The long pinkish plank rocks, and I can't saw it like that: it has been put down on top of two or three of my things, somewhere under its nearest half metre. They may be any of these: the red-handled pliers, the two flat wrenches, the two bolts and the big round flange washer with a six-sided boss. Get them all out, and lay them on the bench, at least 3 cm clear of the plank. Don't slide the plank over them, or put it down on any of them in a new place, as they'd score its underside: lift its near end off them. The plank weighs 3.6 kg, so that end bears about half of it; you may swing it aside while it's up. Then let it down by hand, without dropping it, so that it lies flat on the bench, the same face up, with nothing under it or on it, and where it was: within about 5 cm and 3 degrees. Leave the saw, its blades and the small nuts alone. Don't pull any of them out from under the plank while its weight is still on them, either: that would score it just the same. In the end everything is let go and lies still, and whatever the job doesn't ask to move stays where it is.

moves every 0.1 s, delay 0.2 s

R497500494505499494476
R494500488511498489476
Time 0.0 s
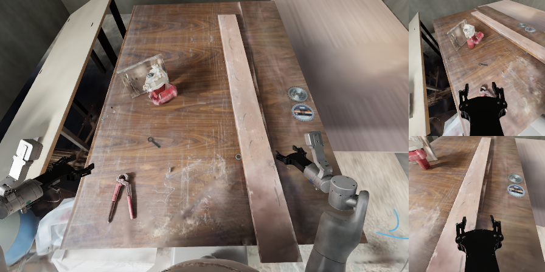C561 R582678333478558578596499528071e575671210 L396649312531560574592503460071e392644195

R490504482512497488483
R490505480511497488500
R489504478512496488500
R488504477512496488500
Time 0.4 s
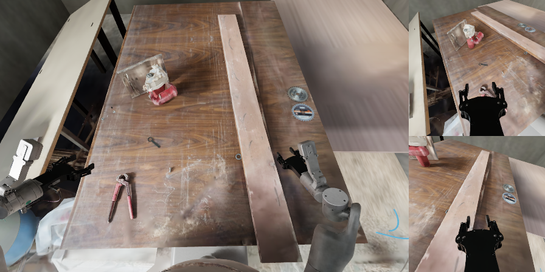C561 R579677329484547587593477530047e569670198 L396649312531560574592503460071e392644195

R488505474512495489500e499480453
R487504473512494490500e506476454
R487505468511492491500
R485502465512490493500
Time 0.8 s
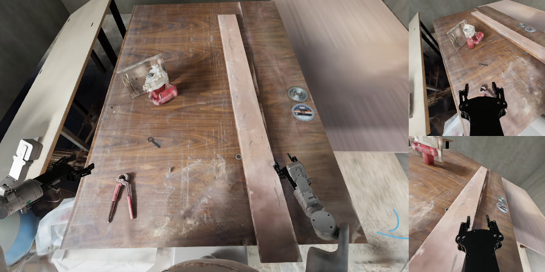C561 R575676322485533593586458529047e565665183 L396649312531560574592503460071e392644195

R487501464510490497500
R488503463507490501500e513472470
R492502470505492501500e517475477
R491504469503492504500
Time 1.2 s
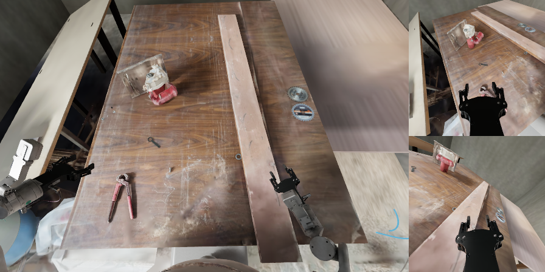C561 R568673309473517595578446532047e565656169 L396649312531560574592503460071e392644195

R489499467503491509500
R492502472501492507500
R492501472500493509500
R490498468500492514500
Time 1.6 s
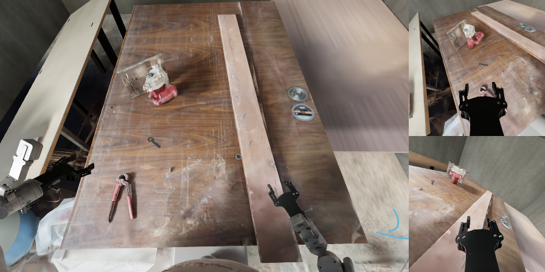C561 R563672297460507592578450538047e569647161 L396649312531560574592503460071e392644195

R490501465498493516500
R490503467496494517500
R490503468495495518500
R490503469495496517500
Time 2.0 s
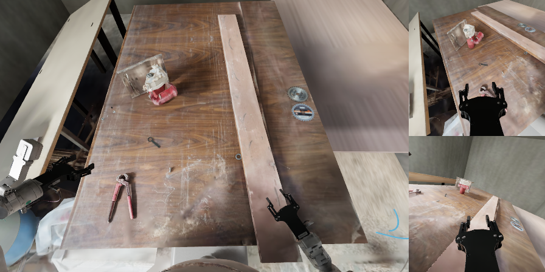C561 R559670286451497587583466545047e572640157 L396649312531560574592503460071e392644195

R491504470495497517500
R491504471495498518500
R492506471494499518500
R492507471494499517500
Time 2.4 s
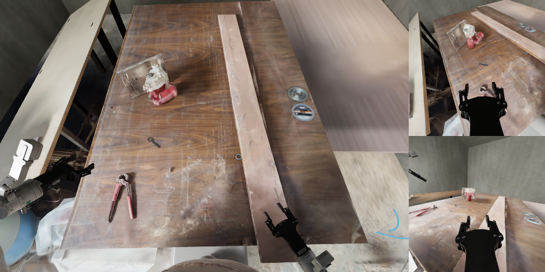C561 R555669274449487585586491550047e575633153 L396649312531560574592503460071e392644195

R492508471493500517500
R493508471493502517500
R493509471493503517500
R494510471492503517500
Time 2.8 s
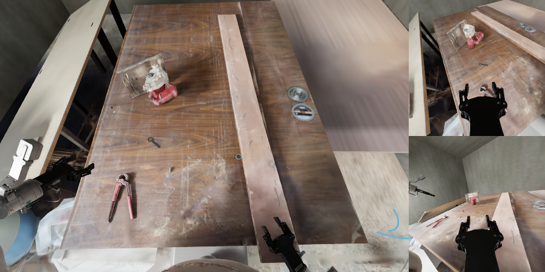C561 R552671263454480586585517550047e576627151 L396649312531560574592503460071e392644195

R494511471491504517500e487488492
R495512471491504516500e485488492
R497514472490506516500
R497515472490506515500
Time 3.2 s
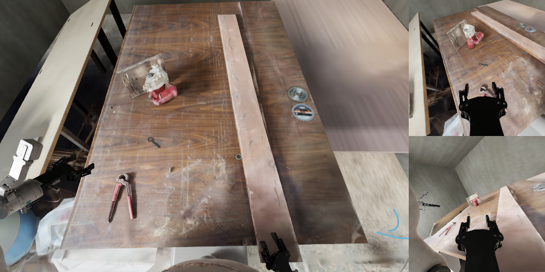C561 R550674252463478590580542543047e574622149 L396649312531560574592503460071e392644195

R497516472489507515500
R498518473489507515500
R499519473488507514500e503491499
R500520474488507513500e507491500
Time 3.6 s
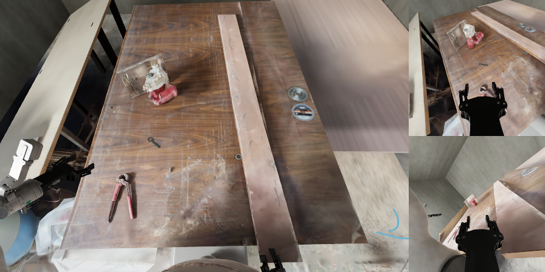C561 R549679242476483596571564529047e570618146 L396649312531560574592503460071e392644195

R502522475488506513500
R504522477488506513500
R507523480488507513500
R509523481489507514500
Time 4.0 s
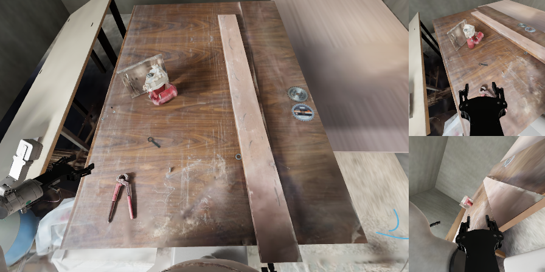C561 R550688232489495599559580510047e571615146 L396649312531560574592503460071e392644195

R512523486490506515500e509500502
R514523489490506515500e512501503
R516521495492505515500
R518519498494506515500
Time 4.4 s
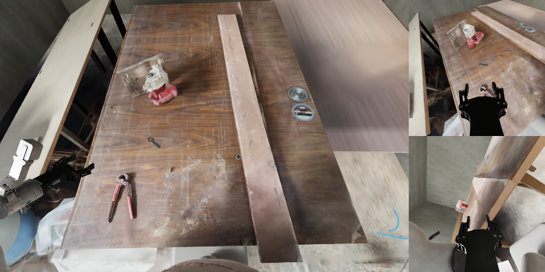C561 R555697226499509600540591492047e571614146 L396649312531560574592503460071e392644195

R511511500497503509500
R511509502499503508500
R514509504499504510500
R513508505499504509500
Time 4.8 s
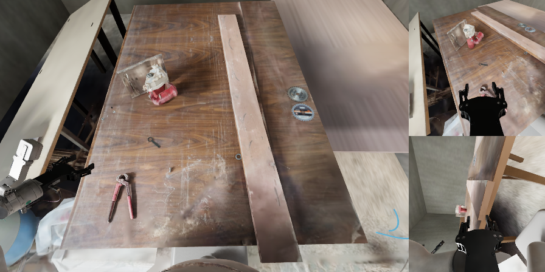C561 R560703225503516599522596484047e574615147 L396649312531560574592503460071e392644195

R509506504500502506500
R507505503500502505500
R508504504500502504500
R507503504500501504500
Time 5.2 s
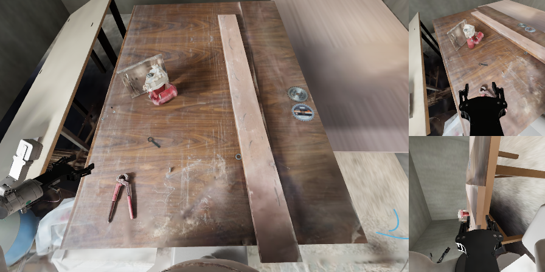C561 R565706226506517598509598482047e576616147 L396649312531560574592503460071e392644195

R506503504500501504500
R506503503500502504500
R506503503500502504500
R506503503500501503500
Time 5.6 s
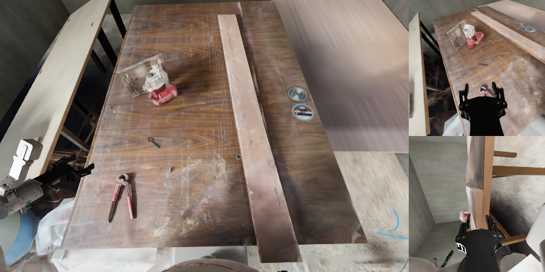C561 R567707227508518598503598482047e577617148 L396649312531560574592503460071e392644195

R504502502e495502499
R502502501e494501498
R501501499
hold
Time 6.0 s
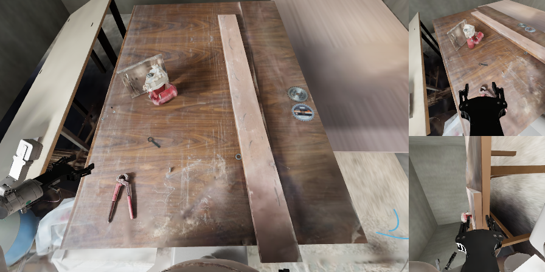C561 R569707228508517598499598483047e576618148 L396649312531560574592503460071e392644195

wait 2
R501503510e499505501
R503507531e501514504
R503504541e501517505
R501499527e501512504
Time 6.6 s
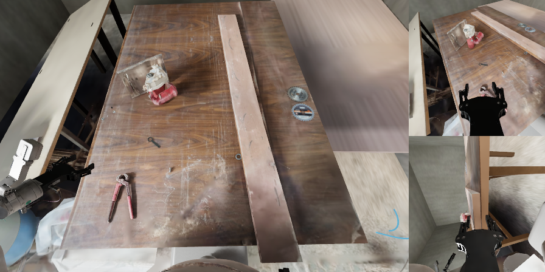C561 R569709230508520598499598481047e576618148 L396649312531560574592503460071e392644195

R500498509
hold
hold
hold
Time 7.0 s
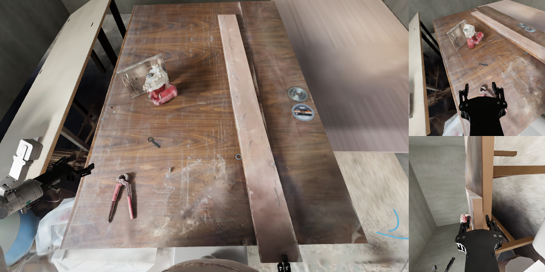C561 R570710238509518598499598482047e576622149 L396649312531560574592503460071e392644195

R500500501501500500460
R500500501501500500460
R500501500500500500465
R500500500500500500473
R500500500500500500473
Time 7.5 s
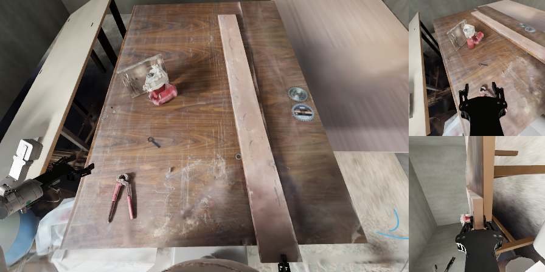C561 R570710239508517598499598483028e576622149 L396649312531560574592503460071e392644195

R500500500500500500473
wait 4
R500491500
R500481500498500500490
R509472501
R519469503500499500490
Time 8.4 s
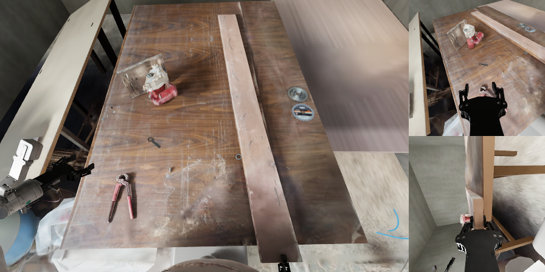C561 R570709239509519598499598481028e577620149 L396649312531560574592503460071e392644195

R529478504501498500490
R533484505501497500490
R527489505502497500490
R527491506502497499490
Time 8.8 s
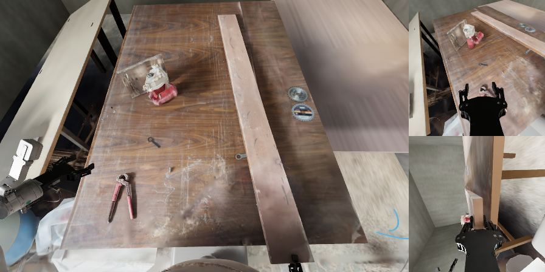C561 R581701239507522597499597478028e583611149 L396649312531560574592503460071e392644195

R531492507503497500490
R535492508503497499490
R535492509503497499490
R536491510503497500490
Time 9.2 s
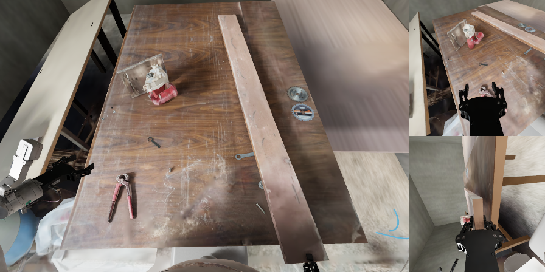C561 R591701240504523597499597477028e589609151 L396649312531560574592503460071e392644195

R535491510503497500490e506503504
R535492511503497499490e502506502
R536493511503497499490
R534492512503498499490
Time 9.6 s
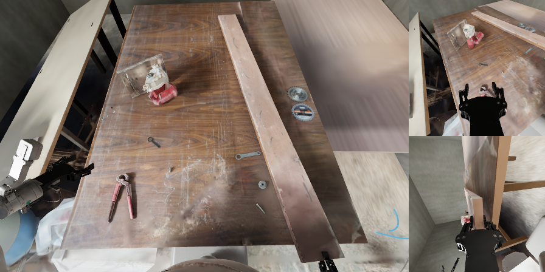C561 R605701241500523597500597477028e594609154 L396649312531560574592503460071e392644195

R522491510504498500490e500508501
R518491509504499500490e495510498
R519491510504500500490
R520490510504500499490
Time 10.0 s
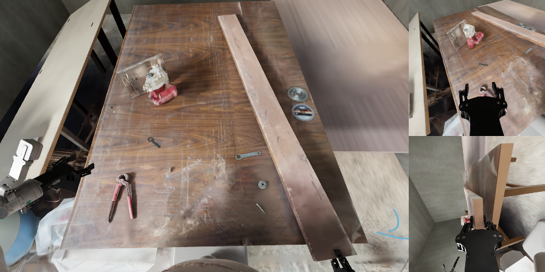C561 R615702243496523597501597477029e596612156 L396649312531560574592503460071e392644195

R517490509504499499490
R514489509504499500490e494510498
R512489509504500500490e490511496
R510490508504501500490
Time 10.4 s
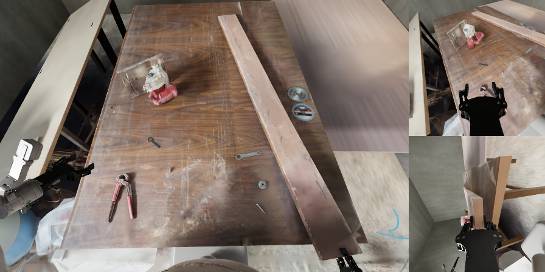C561 R621702244495524597501597476029e596614156 L396649312531560574592503460071e392644195

R510490508504501500490
R510489508504500500490
R511489508504500500490e495509499
R509489508504500500490e492510497
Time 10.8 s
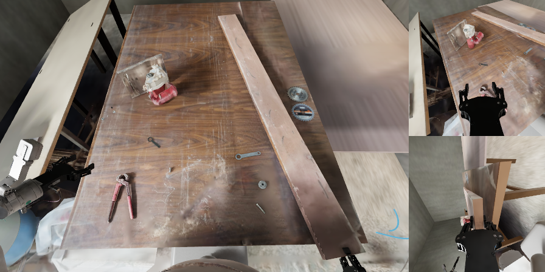C561 R624702244495524597501597476029e594617156 L396649312531560574592503460071e392644195

R506490507504501499490
R504489507504501499490
R504489507504501500490
R503489507504501500490
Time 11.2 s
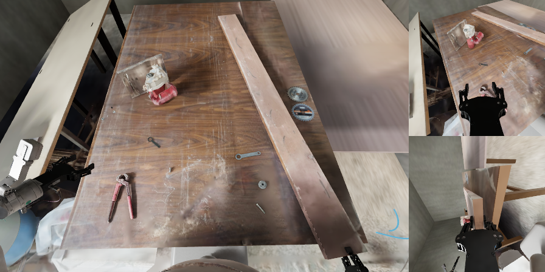C561 R625702245494524597502597476029e593619155 L396649312531560574592503460071e392644195

R503489507504501500490
R503489507505500500490
R503488507505500500490
R503488507504501500490
R503488507504501500490
R503488507504500500490
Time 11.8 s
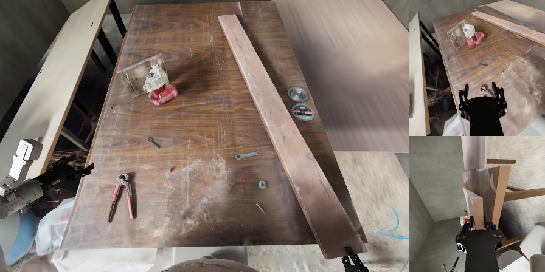C561 R625702245494524597502597476029e592619155 L396649312531560574592503460071e392644195

R503488507504500500490
R503488507504500500490
R503488506504500500490
R503488506504500500490
R502488507504500500490 L500501501e500501500
R502488507504500500490 L502504502500500498500e501503502
R503488506504500500490 L504509505500500496500e503506504
R503488506504500500490 L507513508500500494500e504509506
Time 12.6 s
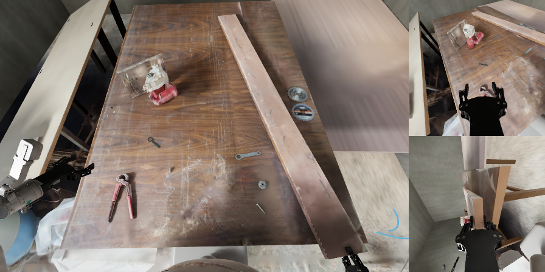C561 R625702245495524597502597476029e592619155 L397649312531560573592502460071e392644195

R502489507504500500490 L510517512500500492500e506511509
R502489506505501500490 L514521515499501491500e507514512
R502489506505501500490 L519524517499501490500e508516515
R503488507504500500490 L525526521499502489500e510517517
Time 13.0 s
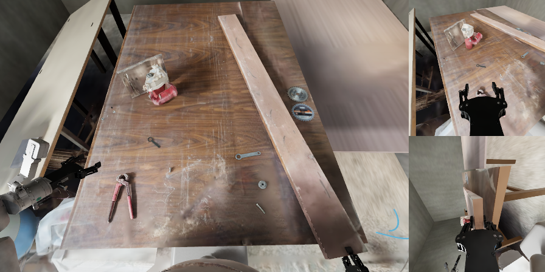C561 R625702245495524597502597476029e593619155 L400655315536558573591494460071e394648198

R503488507504500500490 L533529523499503487500e512518520
R503488507504500500490 L540529526499504487500e513519523
R503488506504500500490 L548529528498505487500e514518526
R503488506504500500490 L557528530498506487500e515517530
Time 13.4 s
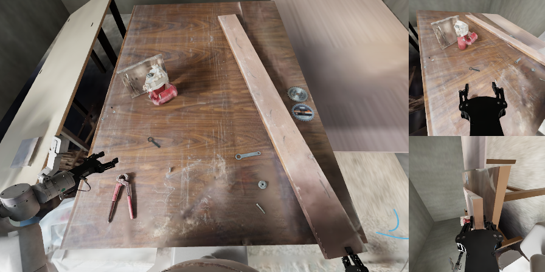C561 R625702245495524597502597476029e592619155 L411666323547553570588479457071e398654205

R503488507504500500490 L565526530498508488500e517517533
R503488507504501500490 L574524530497510489500e518515536
R503489506504501500490 L581520529497511490500e519512539
R503489506504500500490 L587517526498512492500e520510540
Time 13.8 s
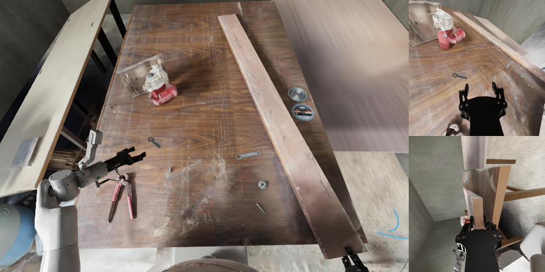C561 R625702245495524597502597476029e593619155 L438679336564546562577461450071e406661218

R503488506504500500490 L591514521498513494500e521507541
R503488506504500500490 L595510516498514496500e521503543
R502489506504500500490 L595508511499515498500e522499544
R502489506504500500490 L593507506500516501500e522496544
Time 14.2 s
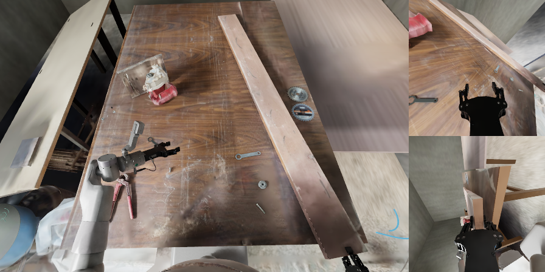C561 R625702245495524597502597476029e593619155 L470685343576542550565453441071e413664232

R502489506504501500490 L590507501501516504500e522492544
R503489506504501500490 L584506497502515506500e522489542
R503489506504500500490 L576508493502515508500e522486540
R503489506504500500490 L567510491503514510500e521483539
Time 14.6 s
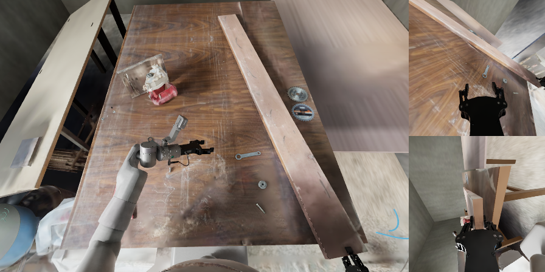C561 R625702245495524597502597476029e593619155 L506689344583545533553454428071e422662249

R503489506504500500490 L558511492505513511500e520481536
R502489506504500500490 L548513492506512512500e520479533
R502489506504500500490 L539513494507511513500e519478530
R502489506504501500490 L530513498508510514500e518478527
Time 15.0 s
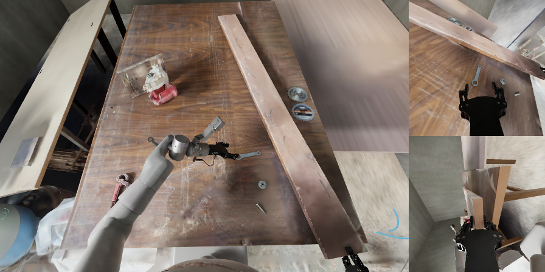C561 R625702245495524597502597476029e593619155 L532694339581555519544465417071e431656263

R502489506504501500490 L522513501508508513500e517478524
R502489506504500500490 L515512504508507512500e515479520
R503489507504500500490 L509511506508506512500e513480517
R503489507504500500490 L505508508508505511500e512482515
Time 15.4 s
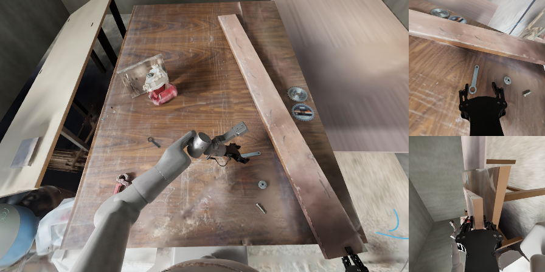C561 R625702245495524597502597476029e592619155 L543700338572567516538481409071e438647273

R503489506504500500490 L503506508507504509500e510485511
R503489506504500500490 L501505508506503507500e508488509
R502489506504500500490 L500503506504502505500e505491506
R502489506504500500490 L500501504503501503500e503494504
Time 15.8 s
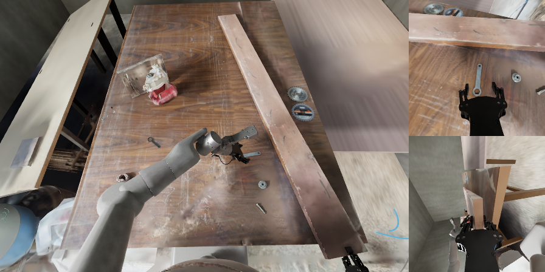C561 R625702245495524597502597476029e593619155 L545704341563575520533497406071e443641279

R502489506504500500490 Le501497502
R502489506504501500490
R502489506504501500490
R502489506504500500490
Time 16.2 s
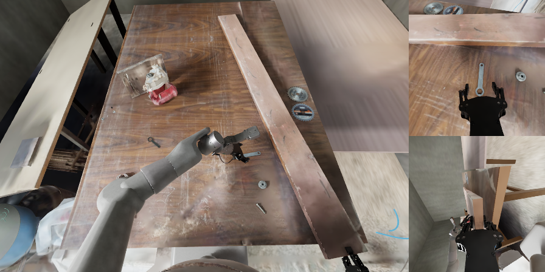C561 R625702245495524597502597476029e593619155 L544705342561577521532500405071e444639280

R502490506504500500490
R503490506504500500490
R502490506504500500490
R502491506503500500490
R502491506503500500490
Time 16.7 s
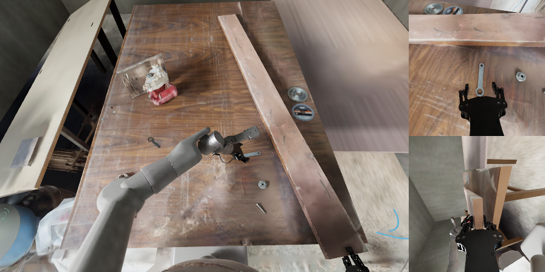C561 R625701245495523597502597477028e593619155 L545704342561576521532500405071e444639280

R502491506503500500490
R502491506503500500490
R502491506503500500490
R502491506503500500490
R501493505503501500490
R500495504
R500497502
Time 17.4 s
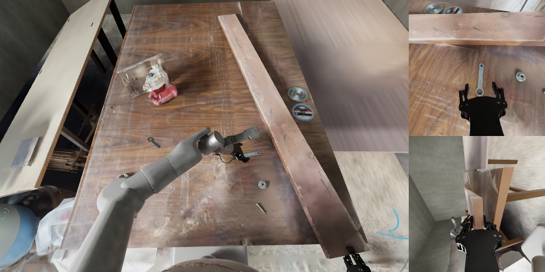C561 R626700245495522597502598478028e593619155 L545704342561576521532500405071e444639280

R500497502
R500497502
R500498501
hold
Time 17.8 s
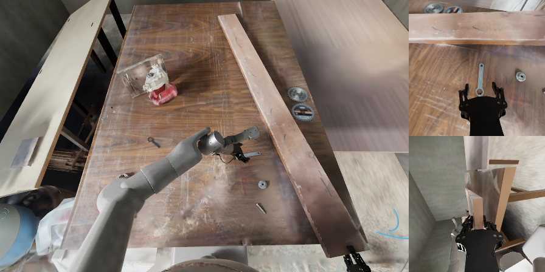C561 R626699246495521598502598479028e592619155 L545704342561576521532500405071e444639280

hold
L502507500e505501500
L506522502e516502499
L508534503e524503498
L506531501e522503498
L502515500e511502499
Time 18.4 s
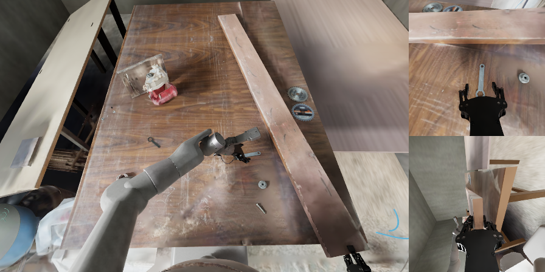C561 R626699246495521598501598479028e592619155 L547709343562576522532501405071e447639280

L499505499
L499502500
hold
hold
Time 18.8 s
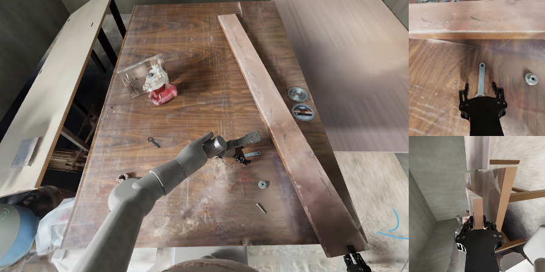C561 R626699246495521598501598479028e592619155 L548715343561576521532501405071e451640279

hold
hold
L499500500499500500460
L499500499499500500460
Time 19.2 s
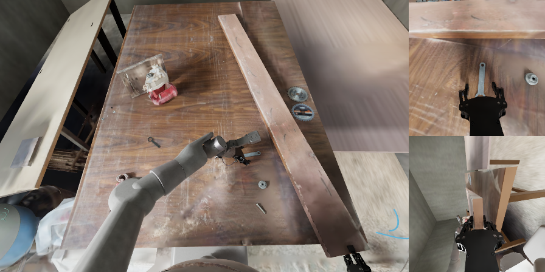C561 R626699246495521598501598479028e592619155 L548715343561576521532501405071e452640279

L500500499500500501460
L500501499500500501460
L499501500500500500470
L499501500500500500472
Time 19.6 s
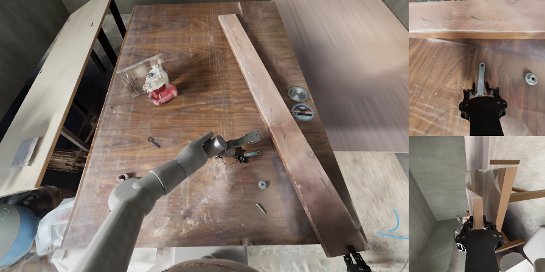C561 R626699246495521598501598480028e592619155 L548715343561577521532500405030e452640279

L499501500500500500472
L498501500500500500472
L498503500
L499505500
L499505500
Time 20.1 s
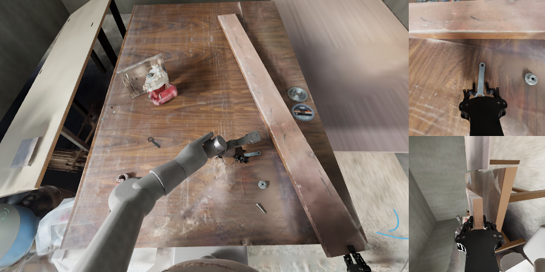C561 R626699246495520598501598480028e592619155 L548715343561576521532500405029e452640279

L498504499
L497504499
L497504498
L497504498
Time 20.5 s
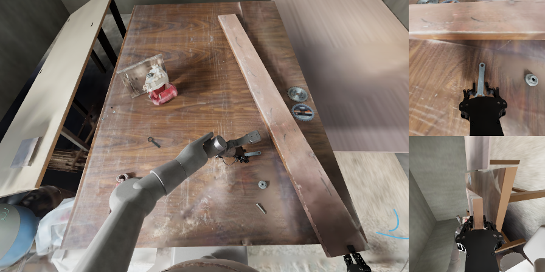C561 R626699246495520598501598480028e592619155 L549715344562576521532500405029e452640279

L497504499
L497498499
L497492499
L497487500
L499484502
L499484502
L499484502
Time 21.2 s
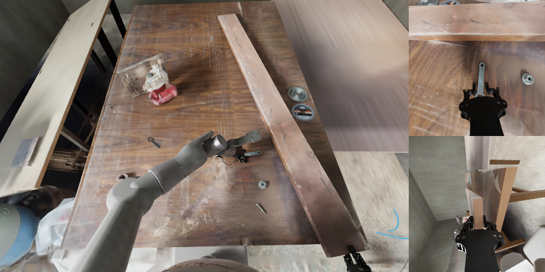C561 R626699246495520598501598480028e592619155 L548712343561576520532500405029e450639280

L498491501
L499496501
hold
hold
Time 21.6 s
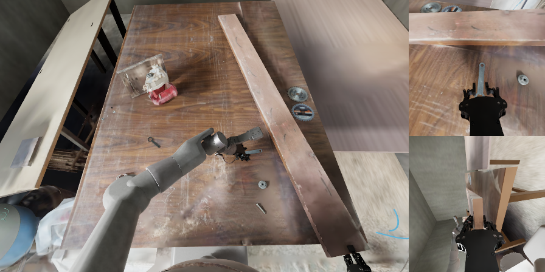C561 R626699246495520598501598480028e592619155 L548707343561576521532500405029e448638281

hold
L488502504e491500500
L459508508e470501498
L426515511e446501494
L406520508e435499488
L412517500e439496484
